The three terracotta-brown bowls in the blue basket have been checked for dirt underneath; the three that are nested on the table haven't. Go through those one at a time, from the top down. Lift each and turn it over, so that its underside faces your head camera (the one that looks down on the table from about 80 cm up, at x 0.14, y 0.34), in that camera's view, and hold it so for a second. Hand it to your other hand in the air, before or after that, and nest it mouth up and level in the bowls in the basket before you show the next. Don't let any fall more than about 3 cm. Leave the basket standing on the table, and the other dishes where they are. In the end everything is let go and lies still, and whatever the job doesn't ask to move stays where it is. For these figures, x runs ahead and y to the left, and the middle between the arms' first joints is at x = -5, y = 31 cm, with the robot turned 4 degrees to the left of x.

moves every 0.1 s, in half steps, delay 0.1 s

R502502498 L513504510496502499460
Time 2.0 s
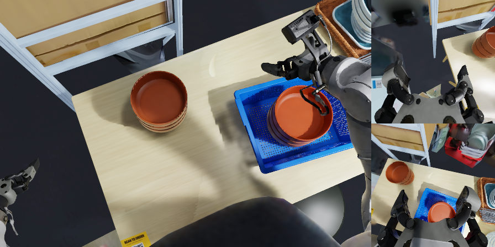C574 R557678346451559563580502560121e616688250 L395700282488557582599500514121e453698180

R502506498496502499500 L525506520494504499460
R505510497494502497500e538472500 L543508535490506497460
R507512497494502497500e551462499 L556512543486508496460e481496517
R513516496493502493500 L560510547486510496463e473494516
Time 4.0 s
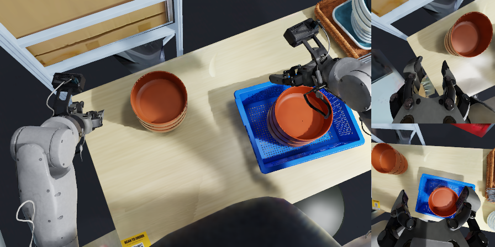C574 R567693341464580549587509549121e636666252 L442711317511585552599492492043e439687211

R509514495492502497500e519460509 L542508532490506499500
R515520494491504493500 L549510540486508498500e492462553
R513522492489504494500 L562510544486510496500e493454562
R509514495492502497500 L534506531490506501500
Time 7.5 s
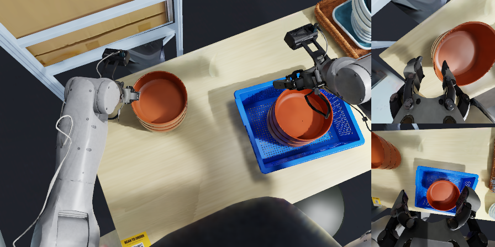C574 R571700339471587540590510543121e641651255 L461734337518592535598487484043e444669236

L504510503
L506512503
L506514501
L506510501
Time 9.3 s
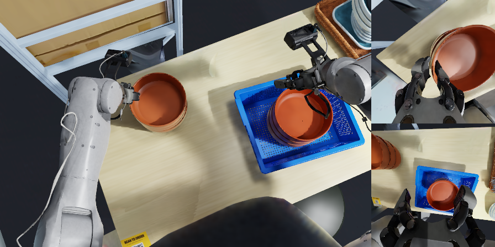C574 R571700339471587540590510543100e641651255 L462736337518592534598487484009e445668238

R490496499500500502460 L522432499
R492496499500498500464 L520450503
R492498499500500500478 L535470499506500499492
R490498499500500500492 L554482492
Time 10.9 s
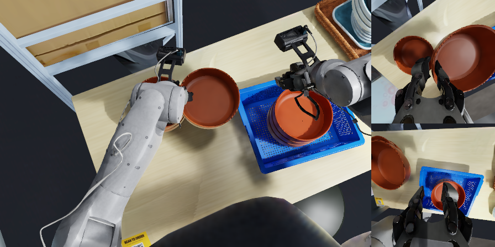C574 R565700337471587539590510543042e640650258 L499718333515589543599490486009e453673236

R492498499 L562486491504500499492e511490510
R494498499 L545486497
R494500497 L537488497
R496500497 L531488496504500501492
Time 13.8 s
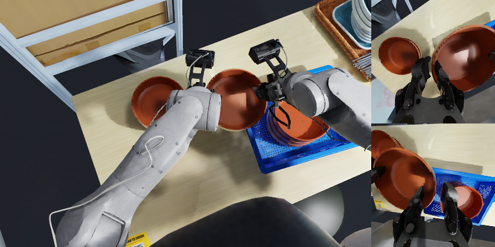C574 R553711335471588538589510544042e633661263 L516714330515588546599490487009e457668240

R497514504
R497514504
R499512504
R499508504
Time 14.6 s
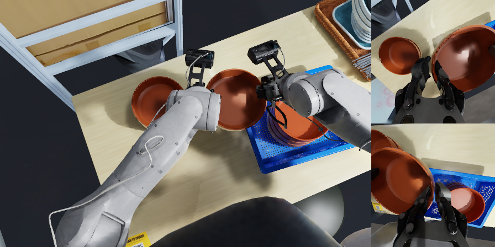C574 R553714336472588539590510542010e632662263 L516714330515588546599490487009e457668240

R496500497500498500491
R498500498500498500491
hold
hold
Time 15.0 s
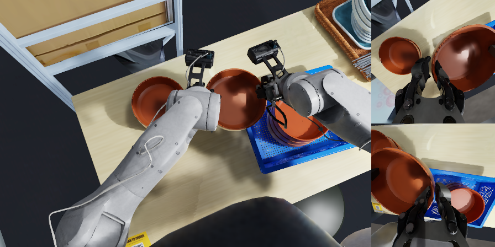C574 R553714336472588539590510543010e632662263 L516714330515588546599490487009e457668240

hold
hold
L502500500502500500535
L502498500502500500535
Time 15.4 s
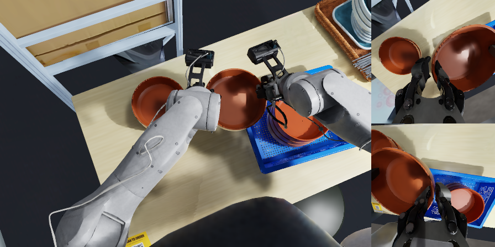C574 R553714336472588538590510543010e632662263 L516714330515588546599490487012e457668241

L500490498500500500528
R503500505 L499482496500500500509
R503500505 L486456496
R504500503 L472440496e459466514
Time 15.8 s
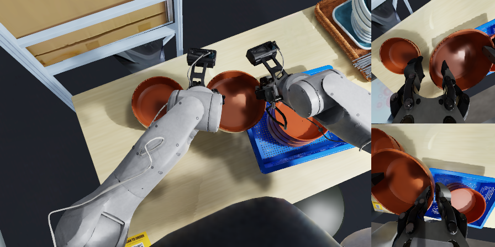C574 R552714335472588538589510544010e632662263 L516711329515587546599490486042e456667241

L471450502e461464515
R498500498497502504491 L453474505
R497498493495502505491 L433492502
R498498490493500507491 L421494502498498502500
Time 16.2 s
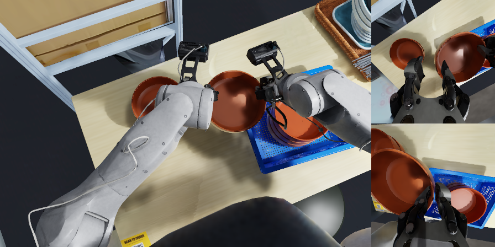C574 R552714335471588537590512543010e633662263 L510703329515587547599490486042e449663242

R493498481488500510491 L428512506496500499500
R492498475484502514491 L434532508494502499500e461494488
R490498470484502516491 L432546508494500499500e463494489
R492496471483500518491 L430548510494502501500
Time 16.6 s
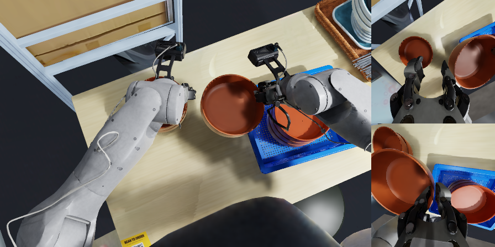C574 R550714330463588529588523541010e633662261 L497706330517588544598488486042e441663240

R491496468481500517491 L434548510494502501500
R493494469482502515491 L434552508494500501500
R495496479488500510491 L457534506
R493496479488500512491 L457536506494500499500
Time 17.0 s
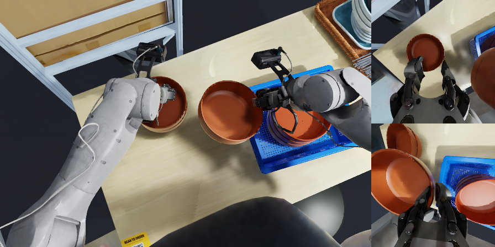C574 R548712324453586519585538537010e635663259 L485715332517590540598489484042e437663238

R488492472484500516491 L450540507494502499500
R487492466481502517491 L434550508494500499500
R491494478488502512491 L455534505
R491494476488500512491 L453534503
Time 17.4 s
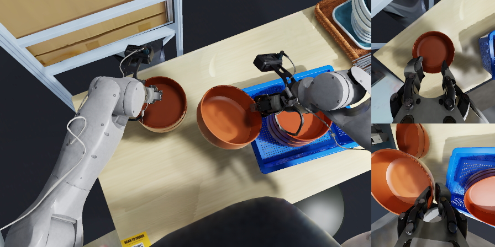C574 R546711319445583510581550532010e635664256 L477722334518591537598487483042e436663237

R488488470484500516491 L447538506498500500500
R487486466481500517491 L431548504
R491492478488500512491 L451532503
R488486470484500516491 L459526502
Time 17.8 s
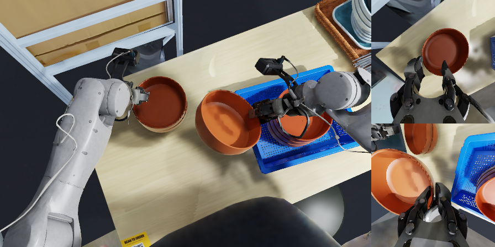C574 R544709314437577502575561527010e636665254 L467729335519591536598487483042e435664236

R482476455474502524491 L457528502
R481468451470502528491 L465522501
R481468451470502528491e504510476 L484510500
R483464453472502528491e504506476
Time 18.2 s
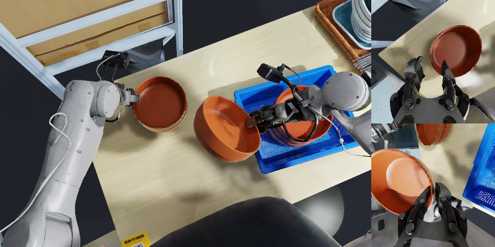C574 R540703305425565490564576514010e635669250 L461733335518592536598487484042e435664236

R487464454472500528491
R485460453472500528491
R484456455472502528491
R486452456469502530491e502506472
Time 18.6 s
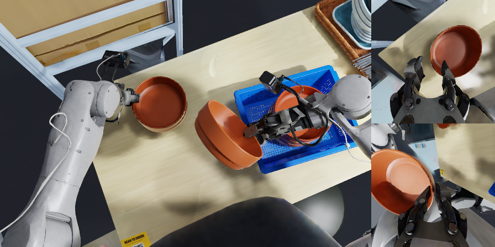C574 R537695296414546479548588497010e635671244 L461733335518591536598487483042e435664236

R488450456469500530491e506500473
R494454461472500526491
R494448461472500528491
R493444463471502530491
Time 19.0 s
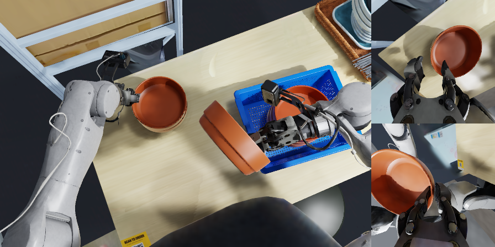C574 R535685288407522472529593477010e635673239 L461733335518591536598487483042e435664236

R495442465469502530491e501506468
R499440467469500530491e502500470
R501446468472500526491
R502442470472500528491
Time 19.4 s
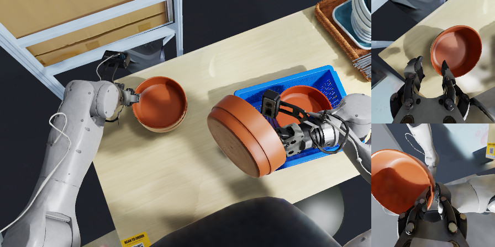C574 R534673281404497471510590458010e634675232 L461733335518591536598487483042e435664236

R504438472471500530491
R507438477471502530491
R511438479472502528491e494504459
R513442482472502526491e496500461
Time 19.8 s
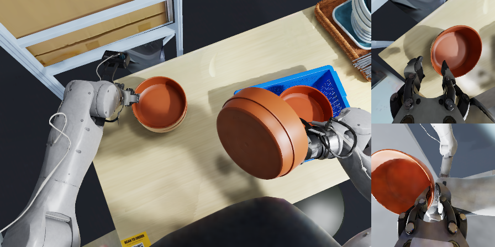C574 R535661276407472475492580440010e632679224 L461733335518591536598487483042e435664236

R511450483476500523491
R508462489481500519491
R509470493485500516491
R507474493486500512491
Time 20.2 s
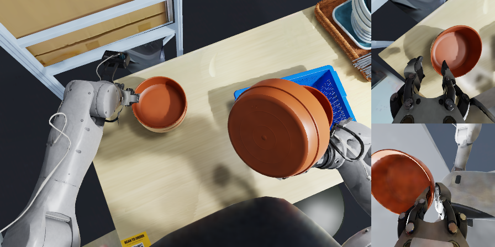C574 R537652274413455481481567429010e630679218 L461733335518591536598487483042e435664236

R507476493488500510491
R507480495490500511491
R505484497493500509491
R503486496495500507491
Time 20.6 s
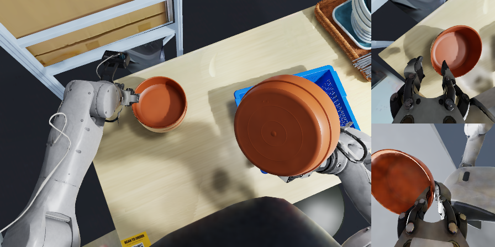C574 R539648273416448485476560424010e629680214 L461733335518591536598487483042e435664236

R505486497495500505491
R505486497493500505491
R505486497493500507491
R503490496495500505491
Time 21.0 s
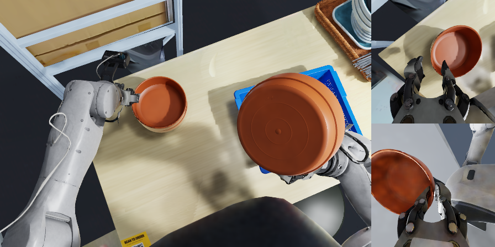C574 R539645273418444487474556422010e628680212 L461733335518591536598487483042e435664236

R502494498
R500496498
hold
hold
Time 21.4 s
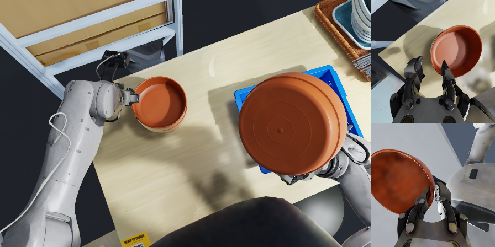C574 R539644273419443488473555421010e628680212 L461733335518591536598487483042e435664236

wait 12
R506514503507500495491
R509526507512500488491
R514548514520500477491
R520560517524498471491
R525566524527498468491
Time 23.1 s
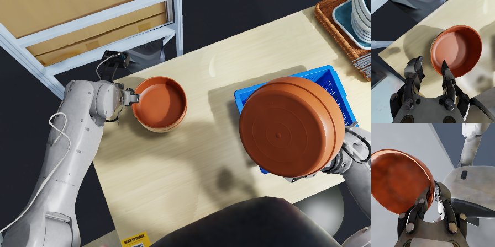C574 R541651274414453482480565426010e631678215 L461733335518591536598487483042e435664236

R526564526527498468491
R528564528527498468491e539456548
R530564529529498468491e540450546
R534566527527498466491
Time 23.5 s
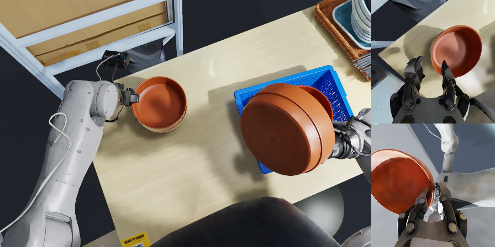C574 R547664278406476474496580441010e637672223 L461733335518591536598487483042e435664236

R536562530525498467491
R537560534527498470491
R537558534527498470491e526444540
R525534522515498480491e524446530
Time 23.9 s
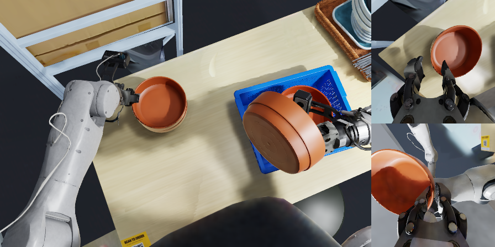C574 R554677284404502471515589457010e641664230 L461733335518591536598487483042e435664236

R527536522513498478491
R534548529522498473491
R527532524517500480491
R527528524515498482491e511462520
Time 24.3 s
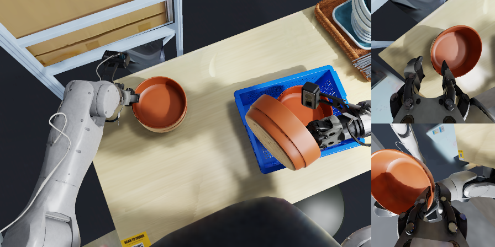C574 R559685289406521472529590469010e645657234 L461733335518591536598487483042e435664236

R538542532522498475491e513454524
R529534524515498478491
R529530524515500480491
R539540534522498473491
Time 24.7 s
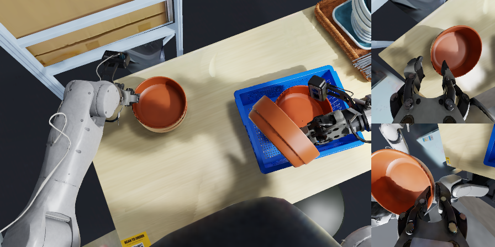C574 R565691293411537474542589480010e646651237 L461733335518591536598487483042e435664236

R528526528517500482491e504476513
R528522530517500482491e504474513
R541536534520498473491
R530524527515500480491
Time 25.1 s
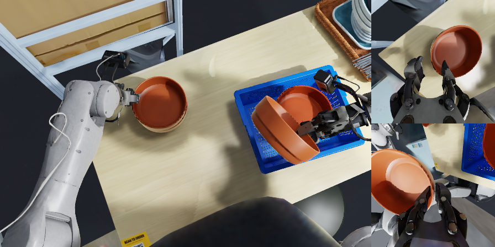C574 R571698299418553480555583492010e647648239 L461733335518591536598487483042e435664236

R530520529517500482491
R541530538524498475491
R550532548527498470491e503482508
R550530548527498470491e503480508
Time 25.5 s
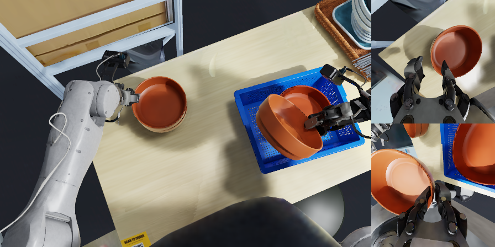C574 R579704306428568488568573504010e647646239 L461733335518591536598487483042e435664236

R550528546527498470491
R550526546527498470491
R548520547527498470491
R548518545527498470491
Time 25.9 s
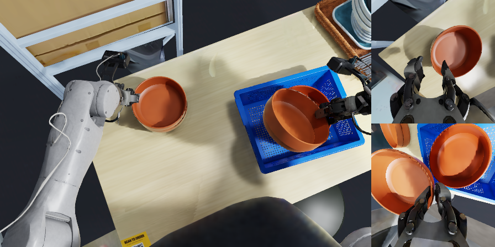C574 R590710315445583502582554518010e647644240 L461733335518591536598487483042e435664236

R546514545526498472491
R541510540524498473491
R528506526517500482491
R521504521514500486491
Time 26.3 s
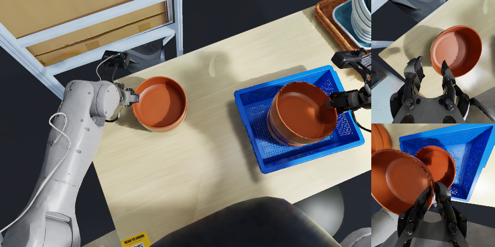C574 R598713323462591516591533526010e648644239 L461733335518591536598487483042e435664236

R525504522514500486491
R521502521512500486491
R517502519510500489491
R514500516509500491491
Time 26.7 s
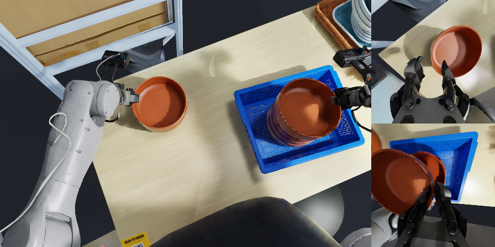C574 R603714327470592524593522529010e648644239 L461733335518591536598487483042e435664236

R512500514507500491491
R510500512507500493491
R510500512507498493491
R510500512507498493491
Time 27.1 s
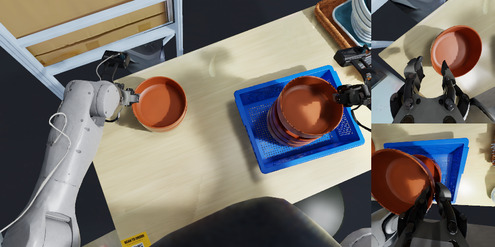C574 R605715329475593529594516530010e648643239 L461733335518591536598487483042e435664236

R510500512505500495491
R507498507
R503498505
R503498505
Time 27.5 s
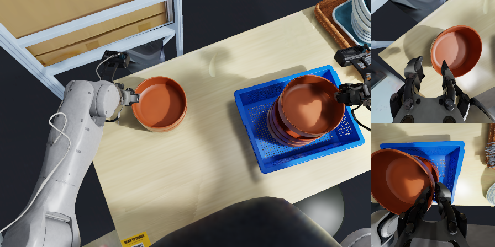C574 R606715330478593531594512531010e648643238 L461733335518591536598487483042e435664236

R503498505
R501498504
R501498504
R501498504
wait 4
R500510500 L500512500498500500500
R502518500 L500526502
R503530496 L503536505
R501532496 L506538503
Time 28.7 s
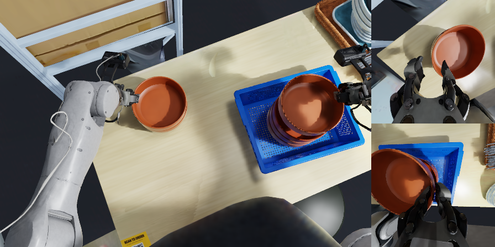C574 R606717331478592532594512531010e648643239 L460736336519592536598486484042e436664237

R501530494500500498491 L504534501
R501524496 L504528501498502502500
R499518496 L504522501
R499512496 L504512501
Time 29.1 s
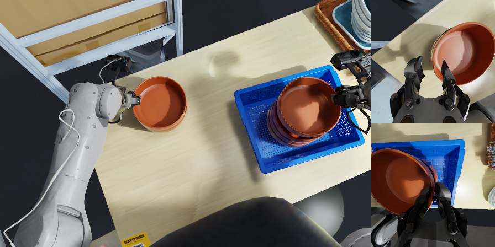C574 R607722331479592533595511531010e648643240 L461743336518592535598487483042e440664238

R499510496 L502510502
R501512496 L502512502
R501512496 L504512501
R499512496 L504512501
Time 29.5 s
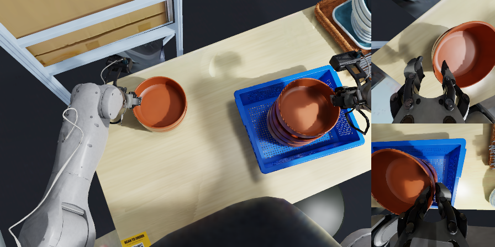C574 R607723331479592533595511531010e648643240 L461745337518592535598487483042e442664239

R498512498 L504514503
R498510498 L502510500
R499504496498500500533 L502502500498500500460
R499502496498500500533 L502498500500500500460
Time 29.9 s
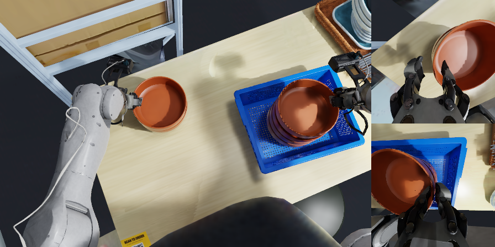C574 R607725331479592532595511531013e648642241 L461747337518592535598487483036e444664240

R499502496500500500527 L504498501500502500470
R498502498500500500508 L502500500500500500490
L500502498500500500492
L500500498500500500492
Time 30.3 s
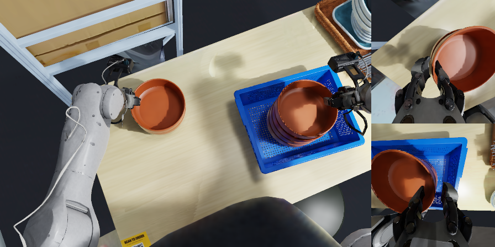C574 R607725331479592533595511531042e648642241 L461747337519592535598487483010e444664240

L500500498500500500492
hold
hold
R500488498 L500486500
R500474498 L500472500
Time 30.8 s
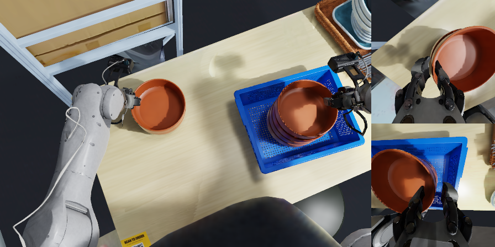C574 R607725331479592532595511530042e648643241 L461746337518592534598487483010e443664240

R497446504 L508446503
R493426507 L516428504
R476432513506498503500 L540434504
R462450513506496503500 L559450499506500501492
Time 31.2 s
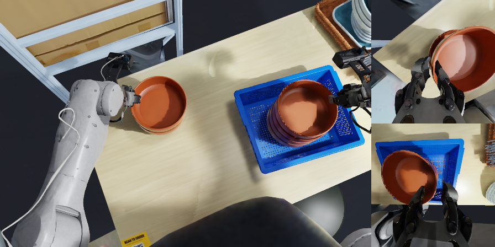C574 R606715330480593531595511530042e648643239 L463737336518592534598487484010e439664238

R462466509504496503500 L561466495
R452472511506494501500 L562474493506500499492
R444478512506494501500 L566474494
R438480511506494503500 L572472490504500501492
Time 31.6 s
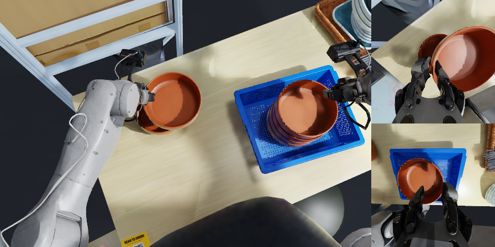C574 R598709332478592533594511533042e648643241 L474730335517591537598488485010e439665237

R438482509506494503500 L574470493506500501492
R438482509506492501500 L576470493506502499492e524514500
R438482509506492501500 L574472491504502499492e528514502
R438482511506494503500 L574470491504500499492
